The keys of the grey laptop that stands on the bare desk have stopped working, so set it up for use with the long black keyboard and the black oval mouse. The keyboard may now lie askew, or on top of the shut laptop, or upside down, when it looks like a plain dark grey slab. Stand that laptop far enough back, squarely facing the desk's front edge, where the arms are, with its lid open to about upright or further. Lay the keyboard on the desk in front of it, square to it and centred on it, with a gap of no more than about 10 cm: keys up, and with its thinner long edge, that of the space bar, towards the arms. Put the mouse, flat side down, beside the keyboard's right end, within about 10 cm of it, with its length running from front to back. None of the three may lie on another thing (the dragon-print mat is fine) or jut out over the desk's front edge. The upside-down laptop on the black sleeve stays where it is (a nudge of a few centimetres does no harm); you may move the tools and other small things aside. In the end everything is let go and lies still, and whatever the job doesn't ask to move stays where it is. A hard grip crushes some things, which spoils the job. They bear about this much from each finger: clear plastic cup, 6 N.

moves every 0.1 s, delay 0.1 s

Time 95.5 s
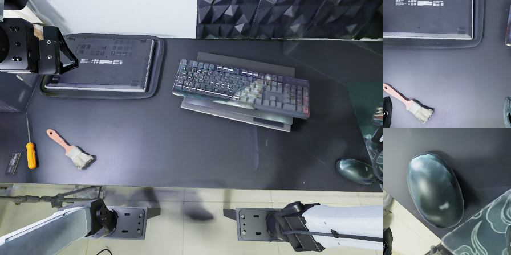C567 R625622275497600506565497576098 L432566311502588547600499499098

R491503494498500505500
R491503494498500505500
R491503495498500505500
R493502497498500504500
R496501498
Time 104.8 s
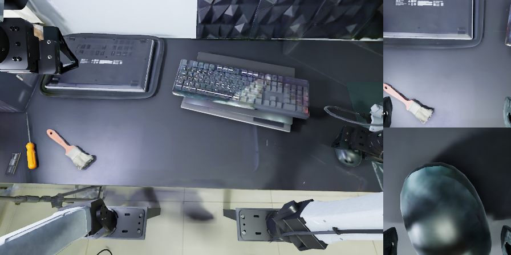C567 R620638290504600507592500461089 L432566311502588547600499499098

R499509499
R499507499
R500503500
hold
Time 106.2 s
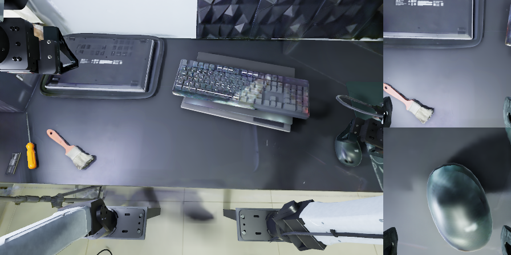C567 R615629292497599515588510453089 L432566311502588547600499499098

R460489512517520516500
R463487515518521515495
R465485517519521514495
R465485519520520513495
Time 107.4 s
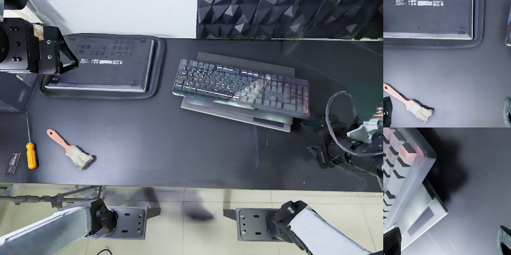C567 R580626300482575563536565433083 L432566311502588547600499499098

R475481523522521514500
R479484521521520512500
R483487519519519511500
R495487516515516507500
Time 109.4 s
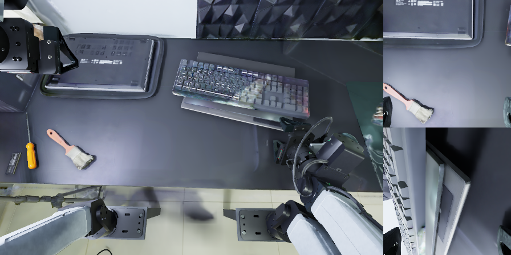C567 R566631305490553584502585447083 L432566311502588547600499499098

R503494503503501498500
R501497502
R500500500
hold
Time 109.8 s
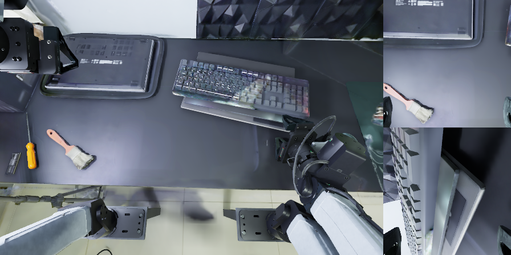C567 R567629306492551586503586449083 L432566311502588547600499499098

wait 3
R500503501
R500505502
R501506505
R502504508
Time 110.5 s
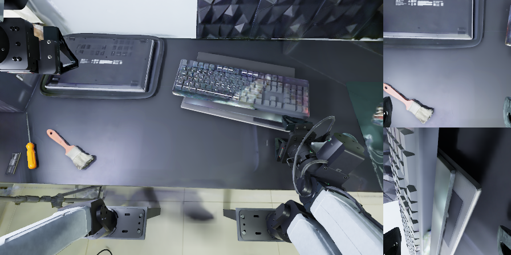C567 R567631306491553585502585447083 L432566311502588547600499499098

R504499512
R505495514503500499500
R506495516
R507495518
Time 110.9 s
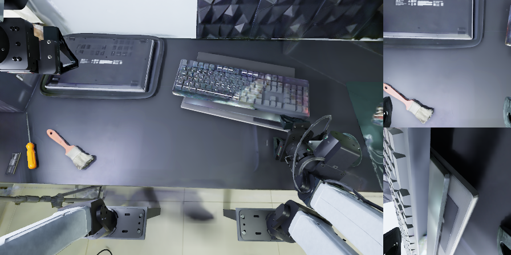C567 R567633309490552585503585448083 L432566311502588547600499499098

R507494518
R507494517
R507491513
R507489511
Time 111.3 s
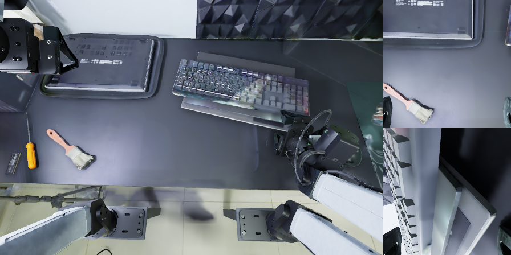C567 R568632312490552585503585448083 L432566311502588547600499499098

R506487509
R506488508
R505487507
R505488506
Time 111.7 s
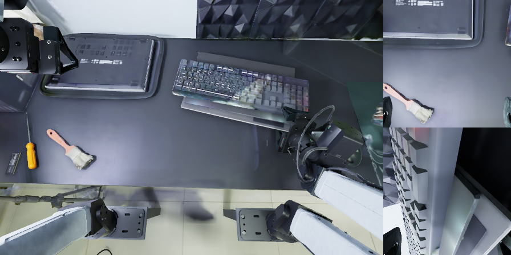C567 R569630314490551585503586449083 L432566311502588547600499499098

R505490505
R505491505
R505491506
R505491506
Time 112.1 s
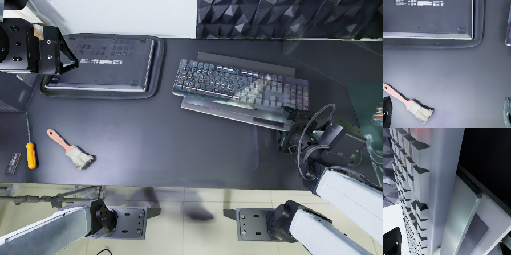C567 R569630314490552585502585447083 L432566311502588547600499499098

R505491506
R505491506
R504491506
R504491505503501498500
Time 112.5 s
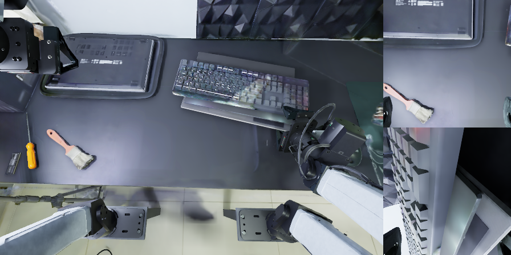C567 R569630314490554584502584446083 L432566311502588547600499499098

R504491505503501498500
R504491505504500498500
R503491505504500498500
R503491505504500498500
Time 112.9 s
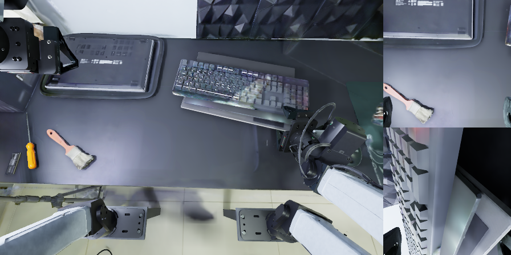C567 R569630314490554583502584446083 L432566311502588547600499499098

R504492505504500498500
R504492505504500498500
R503492505504500498500
R503492505503500498500
R503492505503500498500
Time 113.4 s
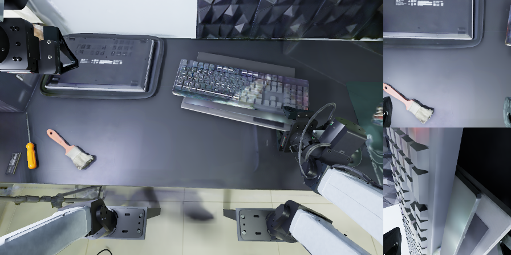C567 R569630314490554583501584446083 L432566311502588547600499499098

R503492505503500498500
R503492505503500498500
R503492505503500498500
R503492505503500498500
R502493505503500498500
R502493505503500498500
R501494504503500498500
R501494504503500498500
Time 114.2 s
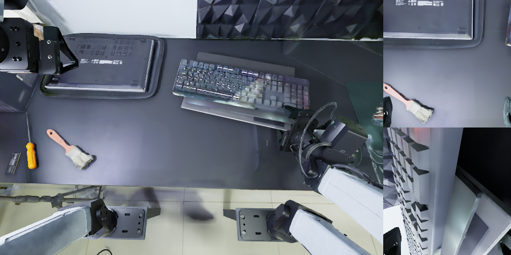C567 R570629314491554584501584446083 L432566311502588547600499499098

R500494503503499498500
R500495503503499499500
R500495503503499499500
R500495503
R500496502
R499497501
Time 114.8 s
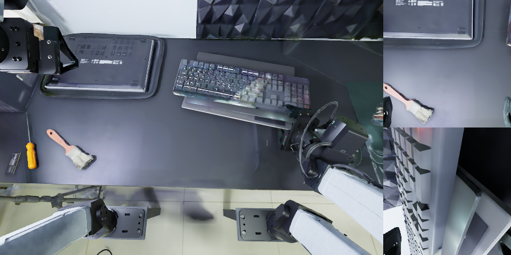C567 R570629315492553584502585447083 L432566311502588547600499499098

R499498501
R499498501
R499498501
R499498501
R499498501
R498498501
R498498501
R499498501
R499498501
R500498502 L508507503502505504500
R501498504 L516515505504510508500
R502497505 L522520507507514511500
R503497507 L522517508510516513500
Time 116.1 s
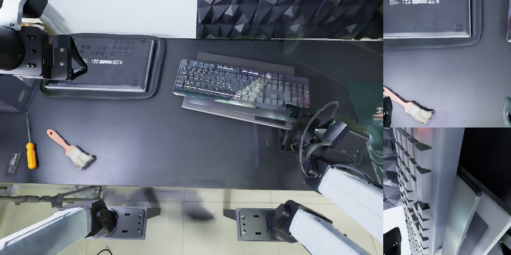C567 R571628315491553585502585447083 L436573311502589546599502490098

R504497509 L520512512513516514494
R505497509 L519511514514516514494
R505496510 L519512516513516514495
R505495511 L519512516513516514500
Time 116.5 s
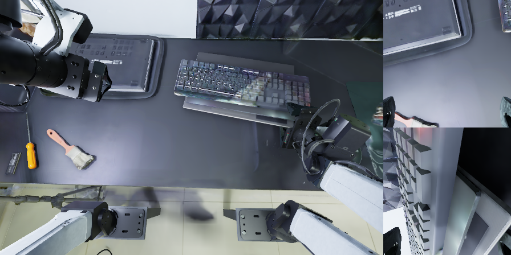C567 R572628317492553584502585447083 L446581313502585553594517470092

R506496512 L520511516514516514500
R506497513 L520511516514516514500
R505498513 L521510515514516514495
R505498514 L521510516514516514495
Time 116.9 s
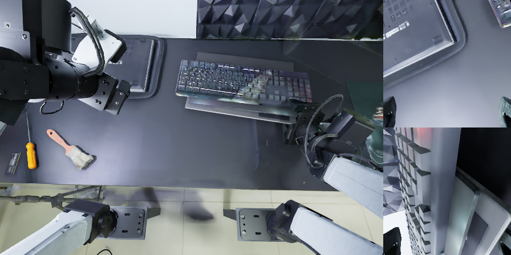C567 R575628319493554584502584446083 L452588315501581558585529457089

R505497514 L521510516514516513500
R506496515503498500500 L521510516514516513500
R505495516503498500500 L522509516515516513500
R505495516503498500500 L523509516515517513500
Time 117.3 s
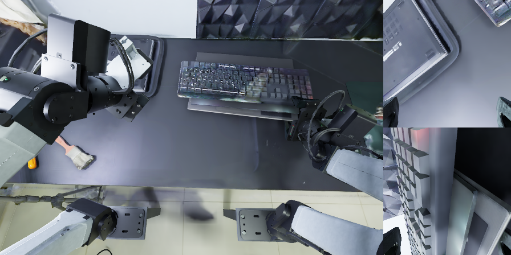C567 R577629323493554584502584446083 L460596318503577564572543445087

R504496516502498500500 L523509516515517512494
R504496516 L524509517514517512494
R504497516 L525511517514517512500
R503498516 L526513517513517513500
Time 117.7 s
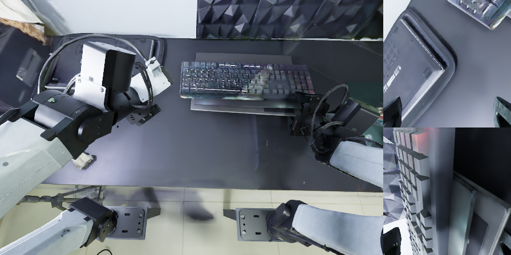C567 R580628327494553584503585447083 L468602320507571570554556437081

R503498515 L526514516513517513500
R502498515 L526513516513517513500
R501497513502498502500 L526512516513517512500
R499497512502498502500 L527513516513517512500
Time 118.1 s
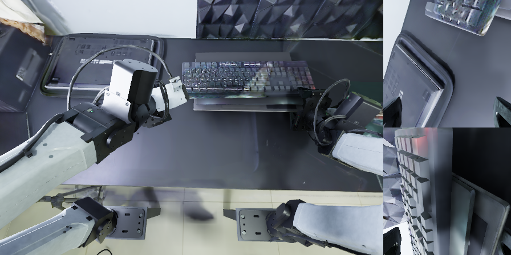C567 R583628330494553584503585447083 L475610323511567573534567434081

R497500509503498501500 L527513515513517512500
R496502507503498501500 L526511514513516511500
R495503505503498501500 L520505512511512508500
R494503503502498502500 L517501511511510506500
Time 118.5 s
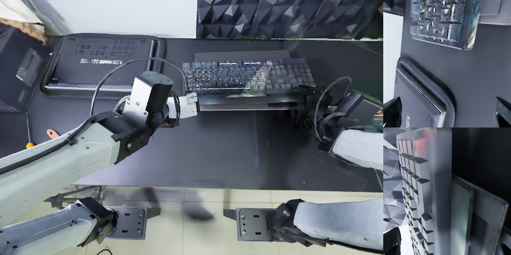C567 R584628332495552585504585448083 L482617325516564575514574434081

R493504502502498502500 L515501510509509505500
R492506501501498502500 L514504507508509505500
R492507500501498503500 L513505506506508505500
R491507498500498503500 L512504504505507504500
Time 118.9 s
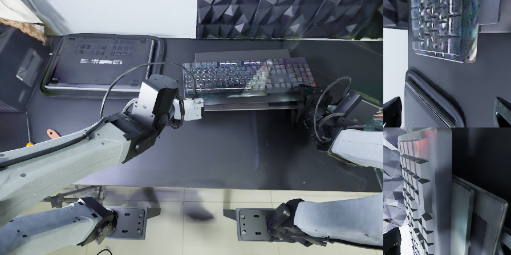C567 R584629333495551586504586449083 L486619327519560578505578438081

R491507498500498503500 L509501503504505502500
R490509496499498503500 L506500502504503501500
R489512495498498504500 L504499501503502500500
R488514493498498504500 L504501500
